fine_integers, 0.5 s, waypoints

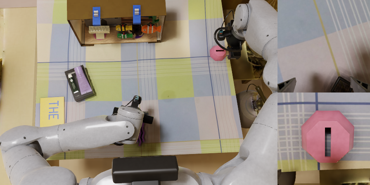R 490 -362 70, 0 0 -100, 100 -4 0, 81. L 247 19 57, 30 -7 -95, -29 -96 -2, 49. Camera 91 11 1116, 22 -1 -98, -5 -100 0
48980,-36248,6986,22614,21774,25,8147,24668,1861,5700,30458,-4519,4854,4932

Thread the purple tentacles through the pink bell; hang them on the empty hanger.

48989,-36232,6990,22617,21771,27,8254,16072,549,6045,31061,-5133,58,4896
